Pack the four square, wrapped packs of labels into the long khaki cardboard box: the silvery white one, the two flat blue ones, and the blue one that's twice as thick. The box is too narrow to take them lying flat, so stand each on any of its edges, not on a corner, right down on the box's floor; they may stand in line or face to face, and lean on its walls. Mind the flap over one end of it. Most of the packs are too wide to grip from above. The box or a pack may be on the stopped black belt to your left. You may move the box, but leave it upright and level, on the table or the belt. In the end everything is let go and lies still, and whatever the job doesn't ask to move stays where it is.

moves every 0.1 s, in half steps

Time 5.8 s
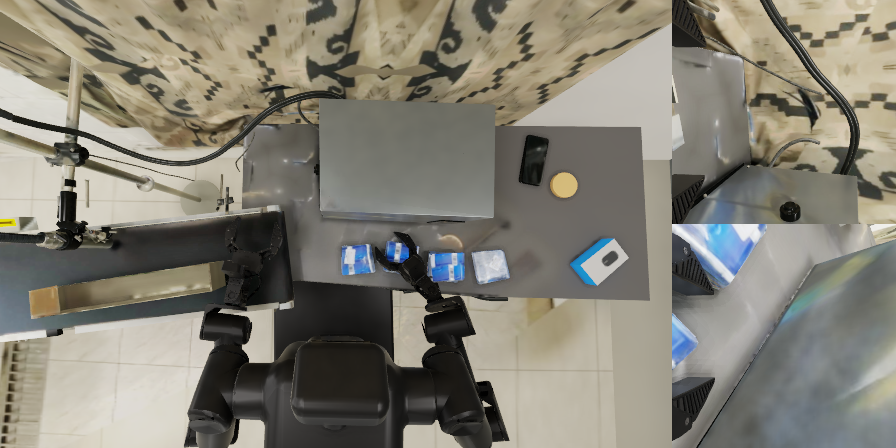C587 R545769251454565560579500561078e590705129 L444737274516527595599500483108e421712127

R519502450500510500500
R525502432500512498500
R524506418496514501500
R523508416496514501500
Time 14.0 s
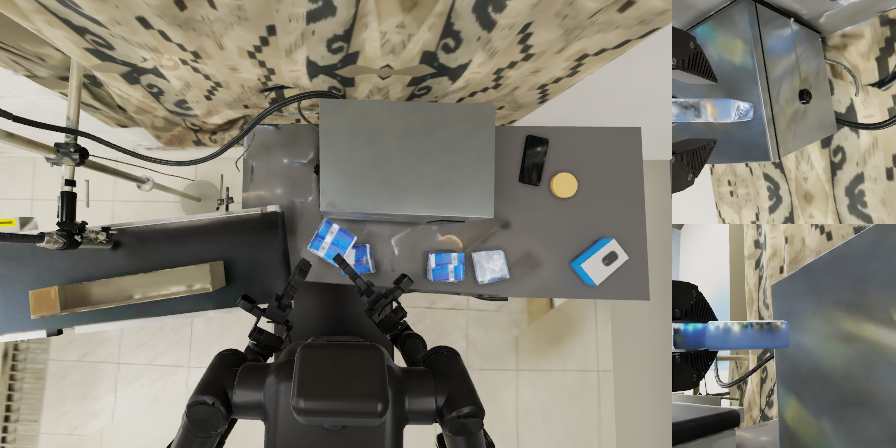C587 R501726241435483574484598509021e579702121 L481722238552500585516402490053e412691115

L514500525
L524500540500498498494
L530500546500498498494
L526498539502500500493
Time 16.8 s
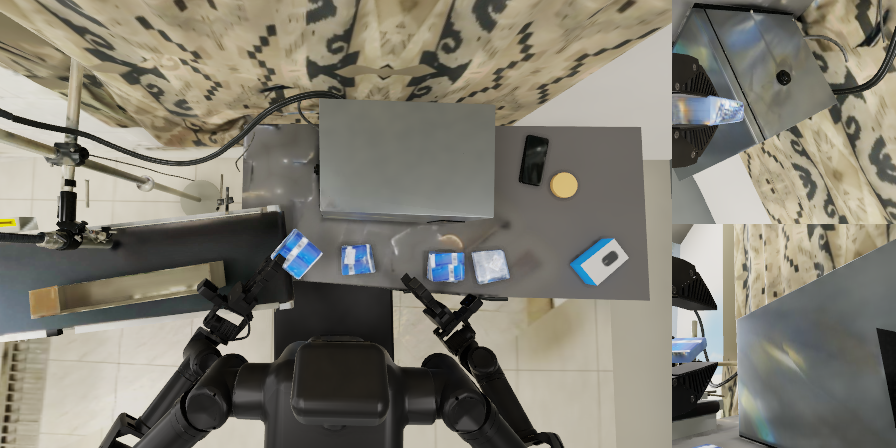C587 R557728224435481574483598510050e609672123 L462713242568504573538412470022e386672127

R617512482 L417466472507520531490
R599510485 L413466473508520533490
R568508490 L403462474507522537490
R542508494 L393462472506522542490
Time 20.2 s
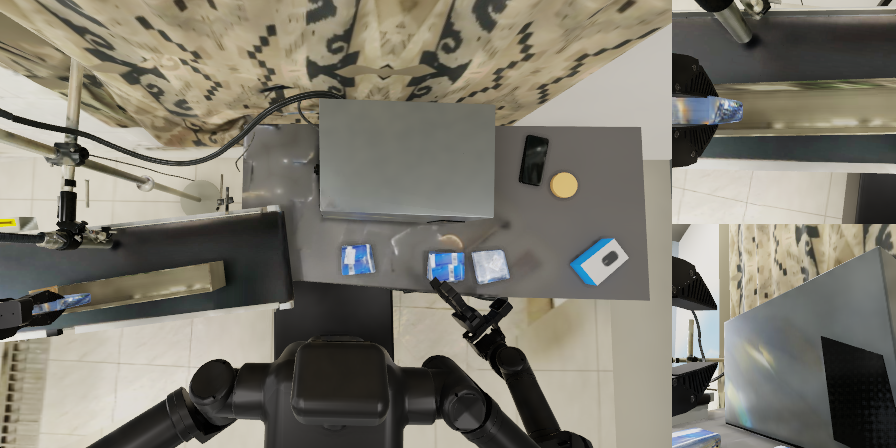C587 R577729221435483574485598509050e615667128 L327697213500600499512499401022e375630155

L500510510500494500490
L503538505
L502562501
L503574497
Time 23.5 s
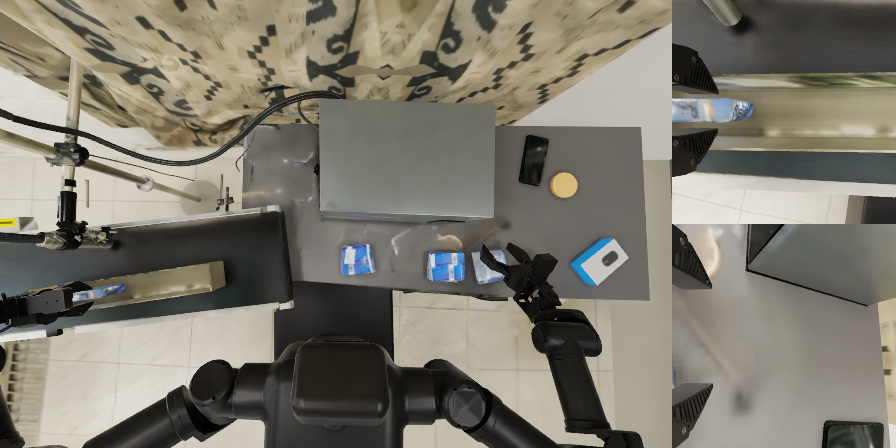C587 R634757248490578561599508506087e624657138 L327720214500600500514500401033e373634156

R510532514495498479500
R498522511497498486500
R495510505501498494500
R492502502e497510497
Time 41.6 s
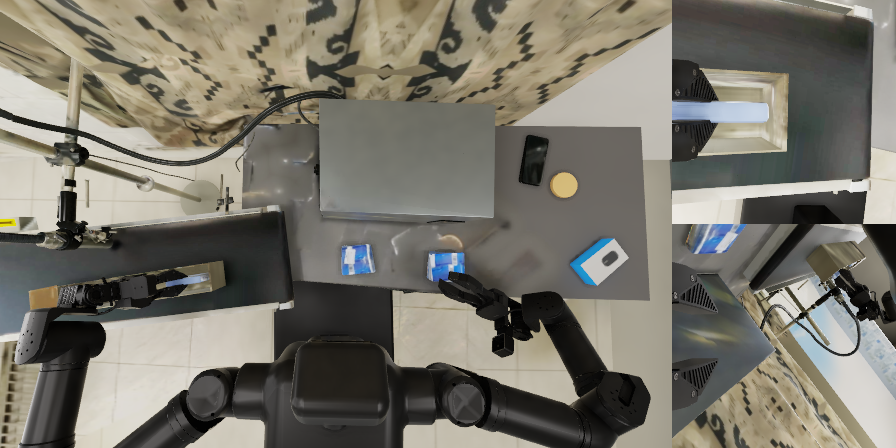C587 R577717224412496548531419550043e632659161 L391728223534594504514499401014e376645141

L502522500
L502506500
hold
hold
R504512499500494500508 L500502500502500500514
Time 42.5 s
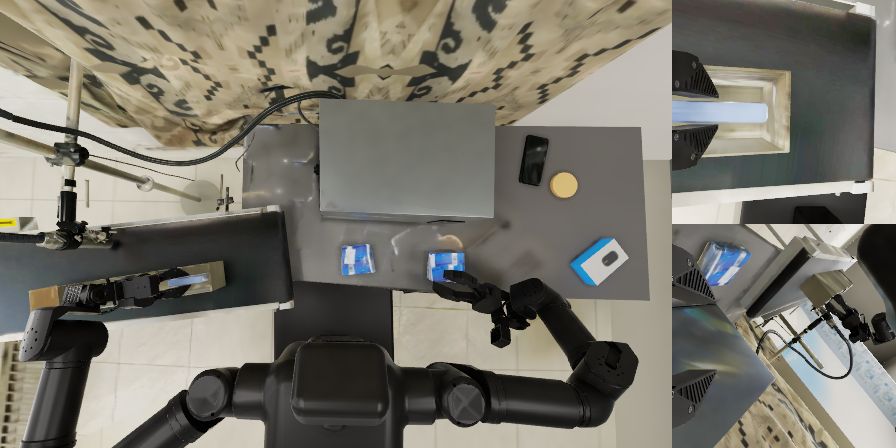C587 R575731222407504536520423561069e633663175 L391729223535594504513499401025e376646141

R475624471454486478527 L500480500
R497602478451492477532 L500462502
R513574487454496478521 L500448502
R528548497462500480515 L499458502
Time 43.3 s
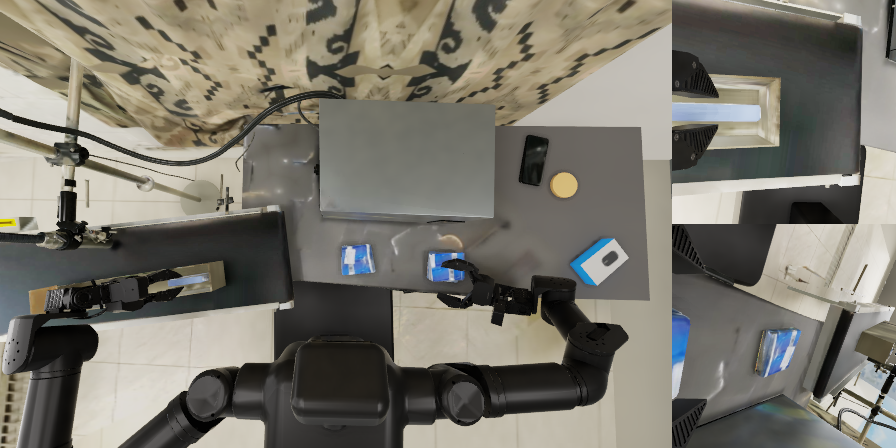C587 R581755220413545518500463593107e633665182 L391719223535594504514499401025e377644139

R536504512483504488500
R539502515483506488500
R542500519480504486500
R555496524477504483500
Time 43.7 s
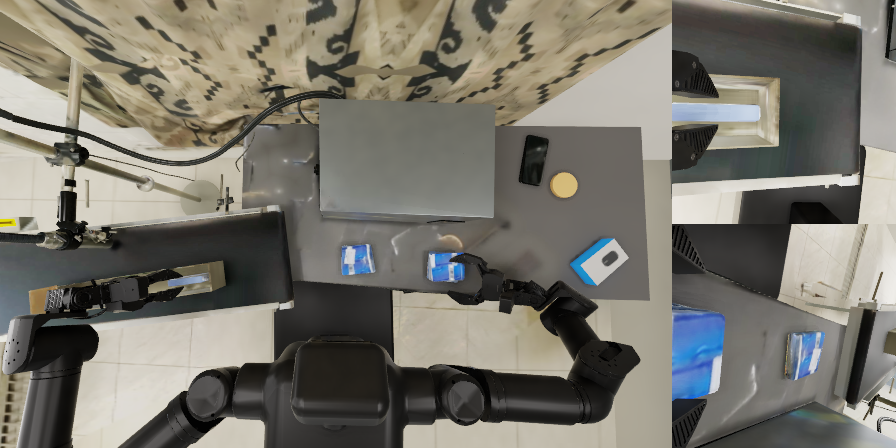C587 R591757222419557511498479598107e633662174 L391719223535594504514500401025e377644139

R565494530475504479500
R561492533476506479500
R555490534478506478500
R530496524486504483500
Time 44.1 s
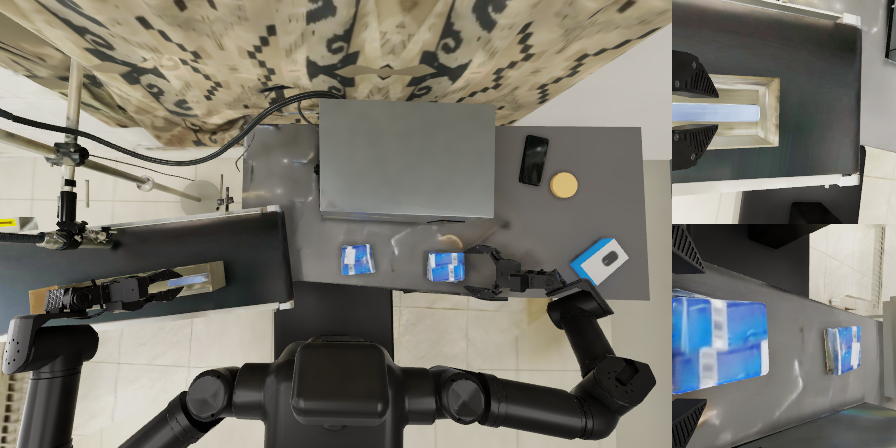C587 R603757228429571502500497600107e633659169 L391719223535594504514500401025e377644139

R506500517493502487500
R497500505497500495500
R497496505
hold
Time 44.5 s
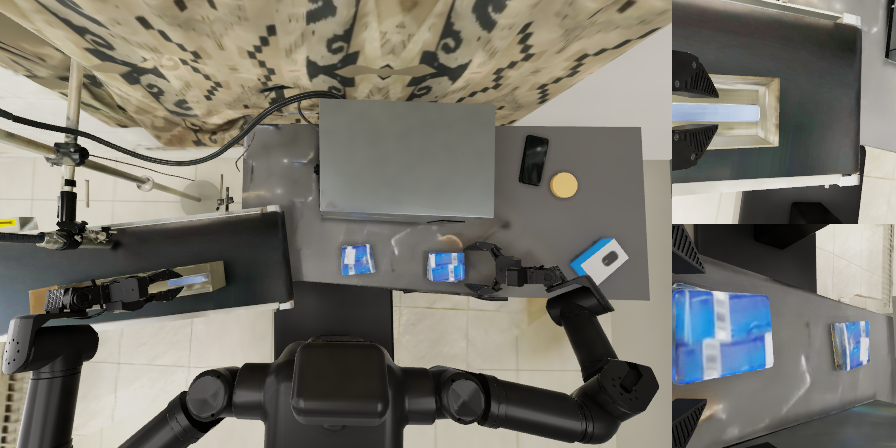C587 R603757229432573501501500600107e633658168 L391719223535594504514500401025e377644139

hold
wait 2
R498506499501498494500
R495512497500498490500
R487518499500498490500
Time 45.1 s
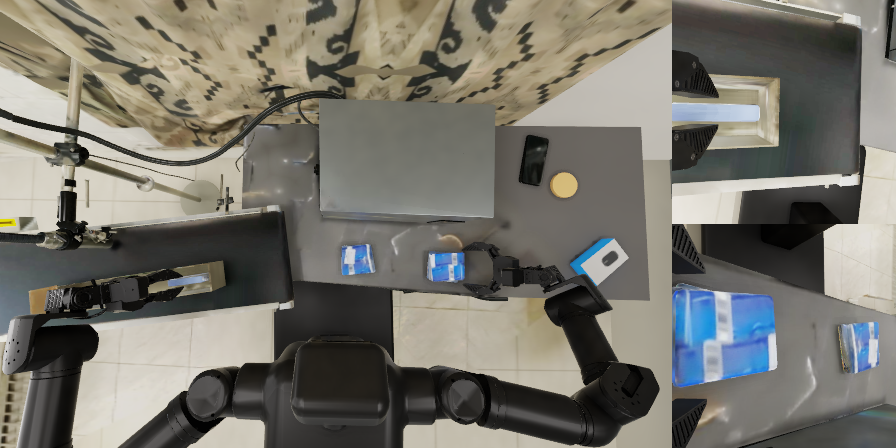C587 R603759229436577500500500600107e633657167 L391719223535594504514500401025e377644139

R484526500502498489500
R475530500501498494500
R473532498
R474530496
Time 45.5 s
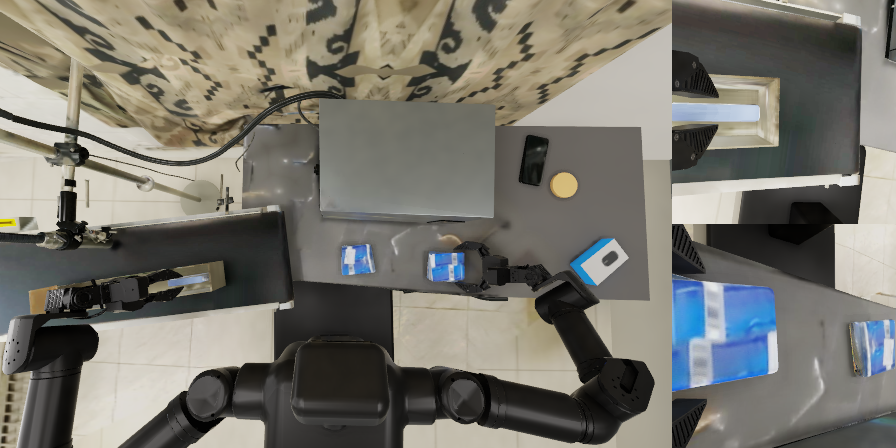C587 R598765229439579500500499600107e633658168 L391719223535594504514500401025e377644139

R480524494
R491508496500500500460
R496498499500500500460
R500498500500500500460
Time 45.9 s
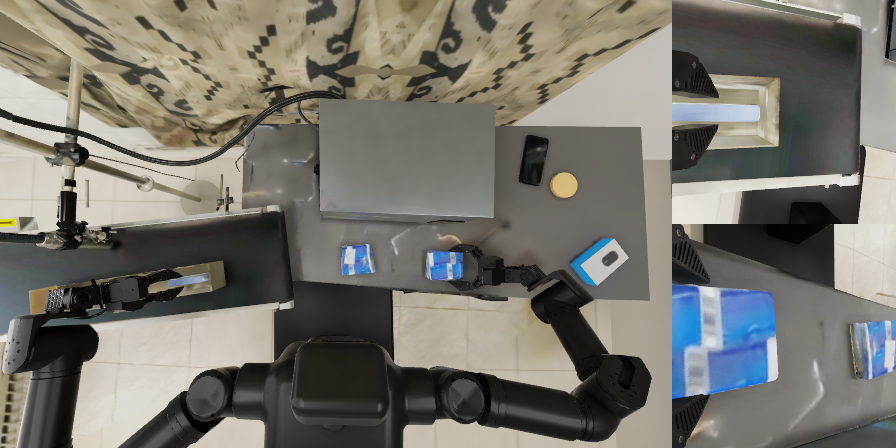C587 R597767229439579500500499600095e633658169 L391719223535594504514500401025e377644139

R500500498500500500460
R500500498500500500460
R500500498500500500460
R500484498 L515498501499498496500
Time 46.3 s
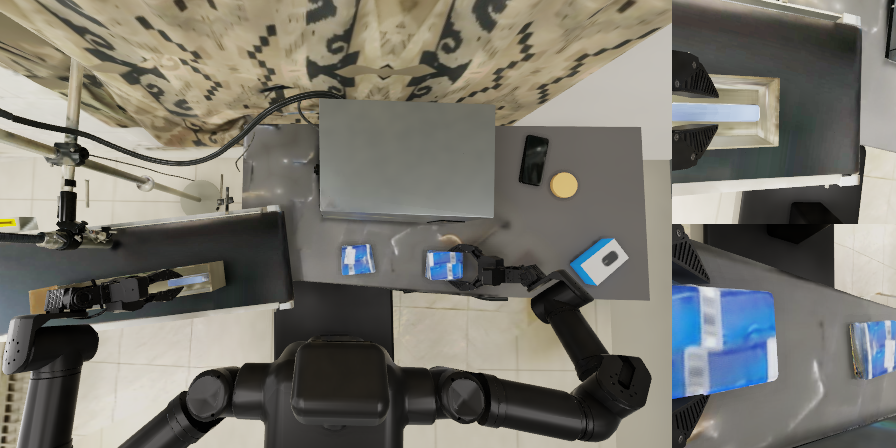C587 R597766228439579500500500600095e633658168 L392719223535593504514499401025e377644140

R500470498 L527496502498498492500
R478448511513498503490 L557490507499498486500
R457432518524496507490 L585484513497498478500
R424424518531496511490 L612478514494496473513
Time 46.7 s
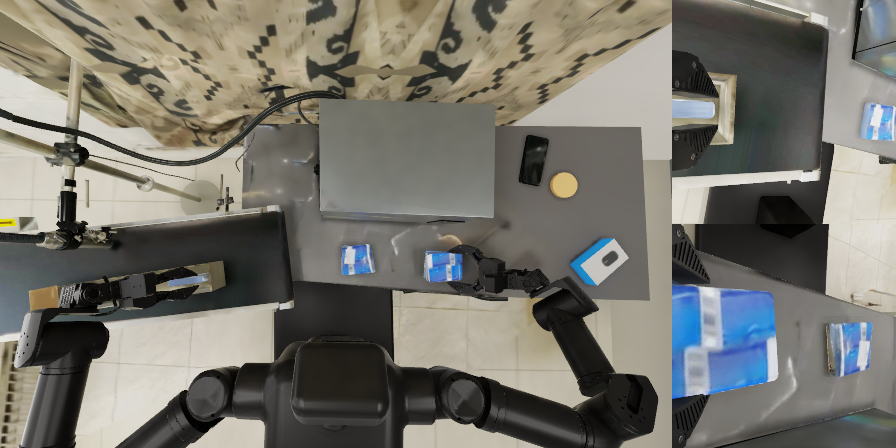C587 R590756229436577507498489599095e632655160 L406716224548588503517494402027e376645141

R400422522536496512490 L625474515491494471513
R385420519536494514490 L629472514491494471520
R387420519536494514490 L627472517489494472514
R388420514534494512490e482510451 L629472514488492474520e476532545
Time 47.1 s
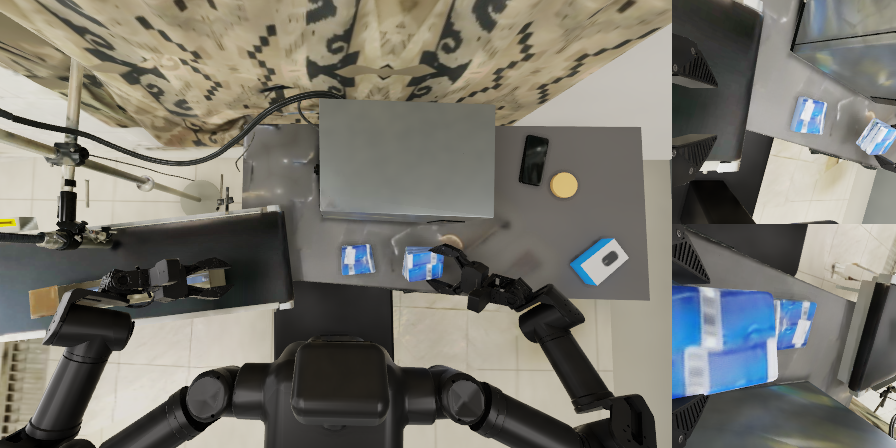C587 R568741233429567523497464593095e629653150 L433710228566575500521482404047e372648148

R388420512534496512490e483516453 L629472514488492474514e475536551
R387414517536496514490 L630474512489492472520
R388416512534496514490 L628478511487490472514
R394418511532498513490 L627480509483488471519
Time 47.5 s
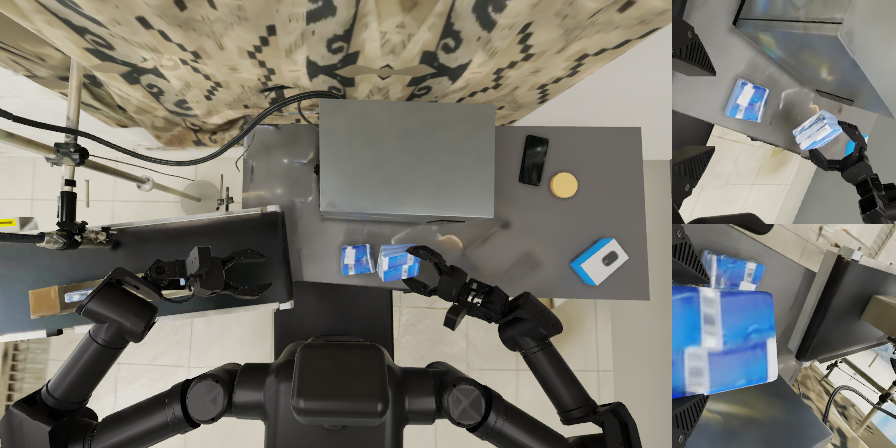C587 R546725236423552537500442582094e626655143 L461704232581559500524468408068e368654161

R397418508531498511490 L627484509483488471513
R413430506527498510490 L629490506481488472509
R429442505521498509490 L632492503478486470500
R454462505514498505490e500520500 L626500503477484473500
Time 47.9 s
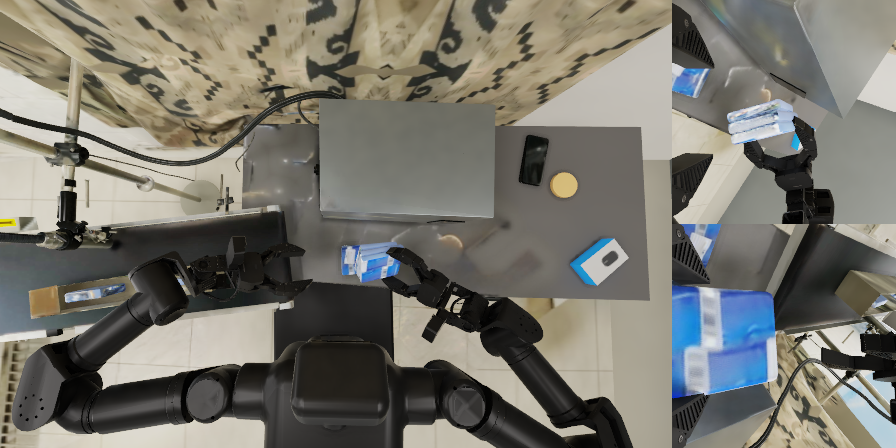C587 R530713237420541545503429571094e626658142 L489700235591541504526451417079e366660179

R467474502509498504490e498518499 L617506501477482473500
R484486504 L594510498478484476500
R494492501 L572512493479486482500
R498496500 L545510498487490489500
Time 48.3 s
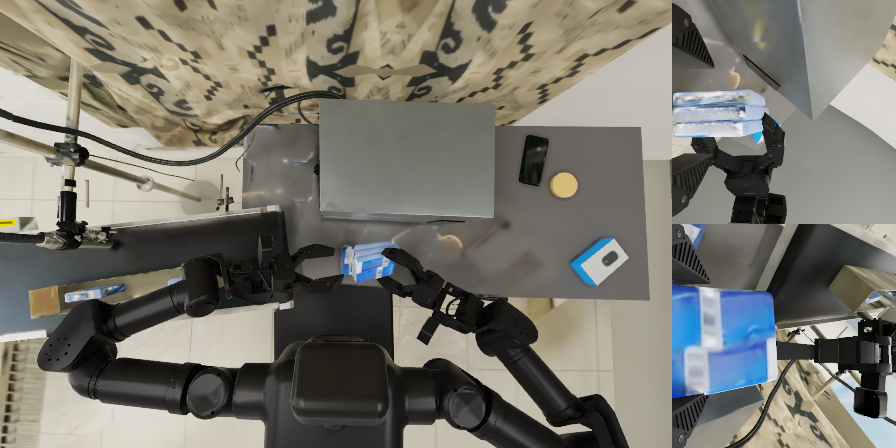C587 R527711238420539546504428569094e625660142 L506701236596527511526437427079e368668193

R498496500 L527510494490494492500
R498496500 L513508501495496497500
R498496500 L504504499
R498496500
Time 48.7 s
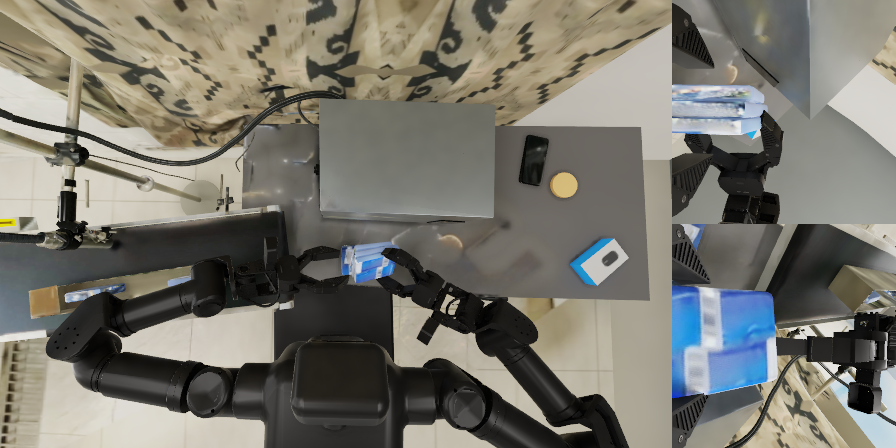C587 R527710238420538545504427569094e625660142 L509702235596525512526434430079e369670197

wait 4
L513506503
L528508506
L544510504500500500494
L551512506500500500494
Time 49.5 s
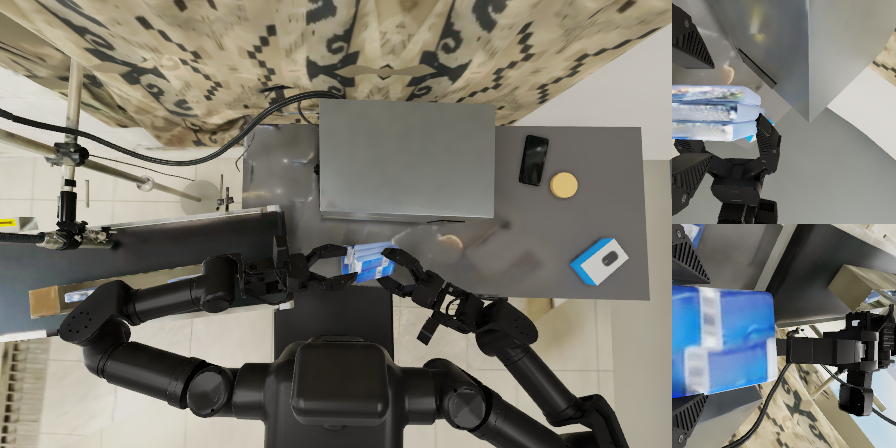C587 R527710238420538546504427568094e625660142 L516704237596526513527434430077e372674203

L544510504500502498493
L534510504
L517506504500500500460
L506502501500500500460
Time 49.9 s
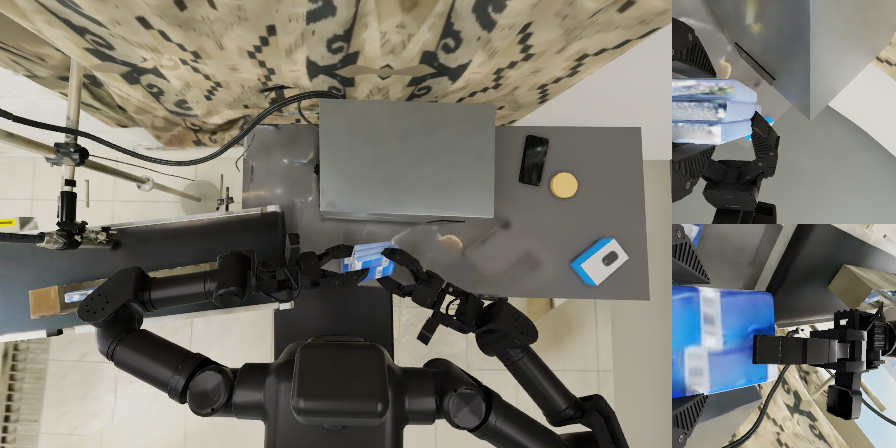C587 R527710238420538546504427568094e625660142 L521705238596525512526434430056e376678210

L500500500500500500460
L500500500500500500460
L500500500500500500460
L500500500500500500460
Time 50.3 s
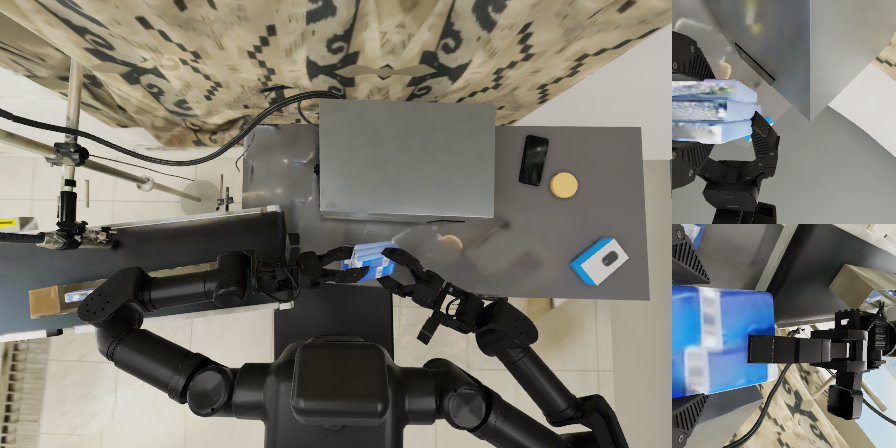C587 R527710238420538546504427568094e625660142 L521705238596525512526434430048e376678210

R498498499500500500514
R498498499500500500514
R500498498500500500512
R504502501500500498506
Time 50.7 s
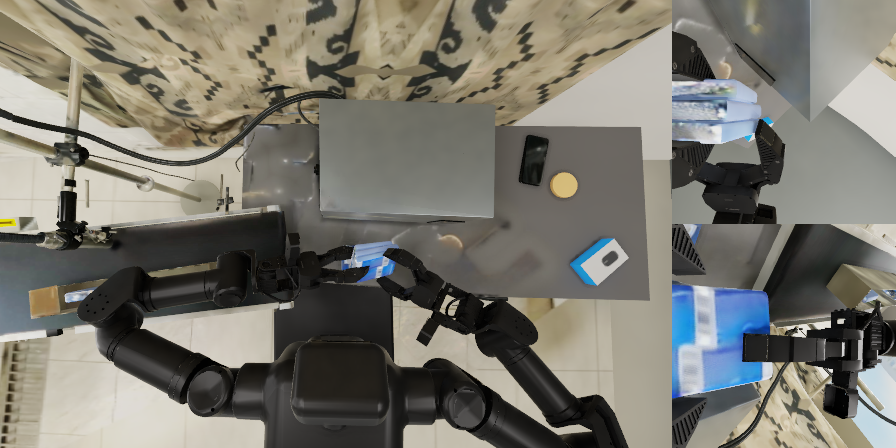C587 R527709237419538545504427568107e625659141 L521705238596525512526434430047e376678210

R518500496
R528494489
R558486476
R578476465
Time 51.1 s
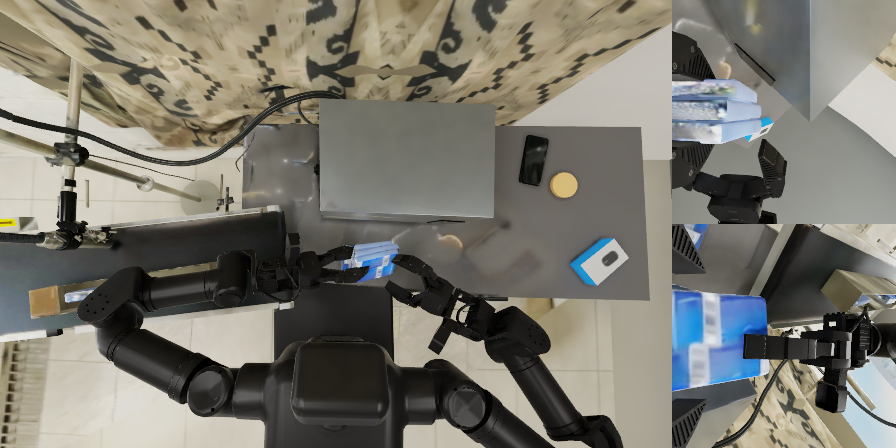C587 R533705233418537544503427568107e621657134 L521705238596525512526434430047e376678209

R609486476498506499500 L487498497504500499490
R630498485 L474496496508500498490
R641506489499504496500 L443492493516502500490
R641504489499504496500e500496500 L415486489523502501490
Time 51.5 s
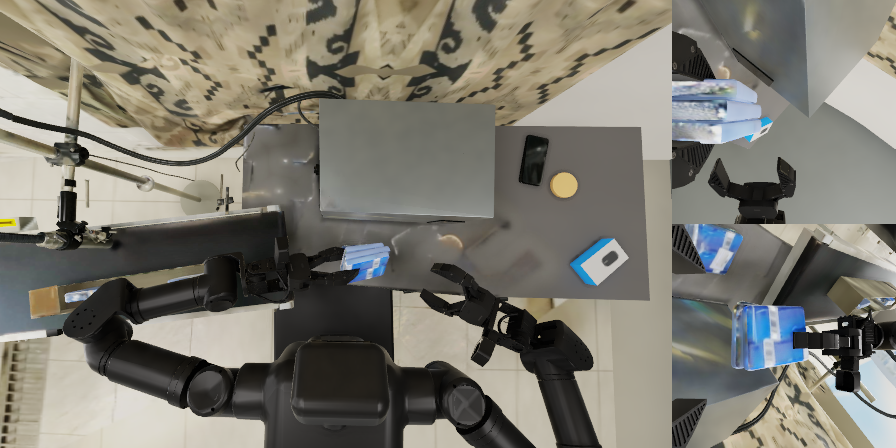C587 R558702228418537545504426568107e616652128 L512704236596524513525441423047e371673199

R621504492497504497500e506500507 L390482489524502505490
R601502494 L377478486525502509490
R569502496 L372474489524500515490
R547506497 L372474487521500518490
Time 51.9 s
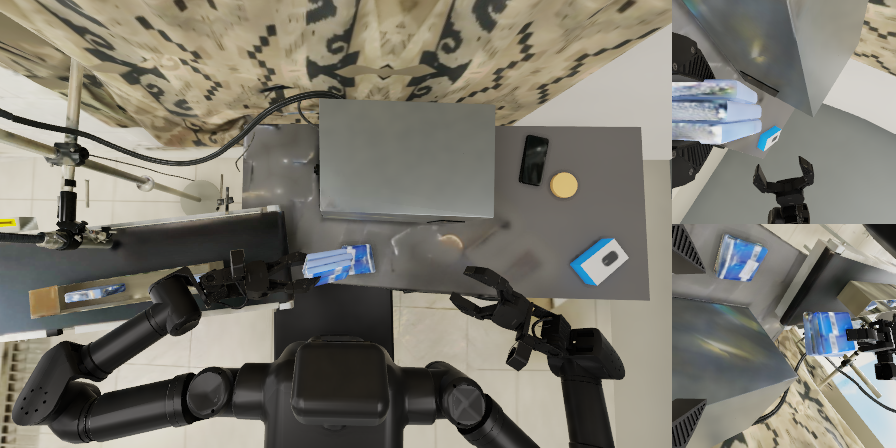C587 R575701226419538545504426568107e618652130 L487700233595529515527456414046e367657169

R522506499 L372472489520502522490
R511506502 L371474492516502525490e542468367
R504504501 L369474494515500527490e546482384
R506504499 L368472499515498527490
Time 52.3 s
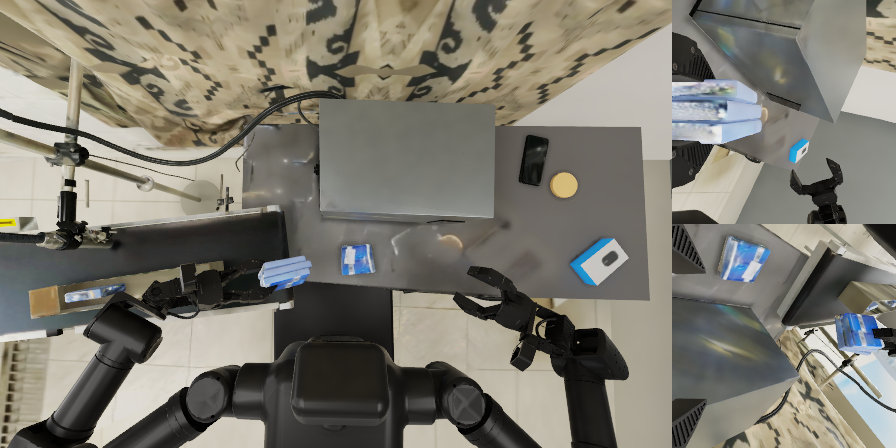C587 R576701226419538545504427568107e618651131 L460695229589543516531470410046e374649143

R504506499 L367474495511500530490
R504506501 L363478496508500533490
R504506501 L365480493506500534490
R504506501 L365480493506500534490
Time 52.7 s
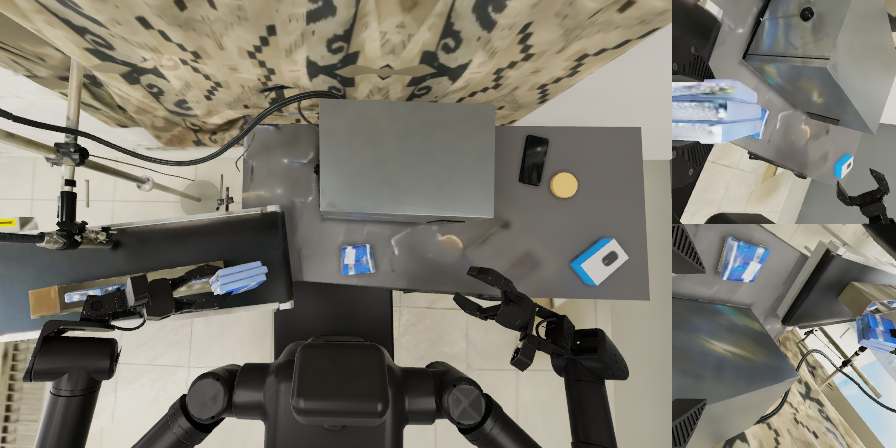C587 R576701226419538545504427568107e618651131 L432691226577562516534482408046e381644133

R504506501 L364482491504500534490e511498485
R504506501 L364482491504500534490e504500493
R504504499 L364484491503500536490
L364486491501502537490
